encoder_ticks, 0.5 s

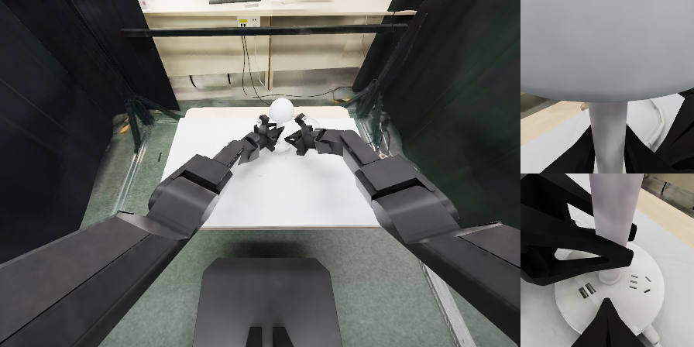R joints -37 12 24 -41 -7 47 7, 686 -78 47, 49 72 -50, 83 -56 -1, 0. L joints 40 4 -26 25 1 -28 29, 716 -48 84, 68 -73 -2, -73 -68 1, 22. Torso joints 100. Base. Camera 216 26 585, 51 0 -86, 0 -100 0
1629,2179,2320,1582,1970,2580,2125,0,2498,2089,1747,2335,2058,1733,2377,22,100,0,0,2048

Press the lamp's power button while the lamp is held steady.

1617,2175,2333,1615,1990,2575,2076,0,2498,2089,1747,2335,2058,1736,2377,4,100,0,0,2048
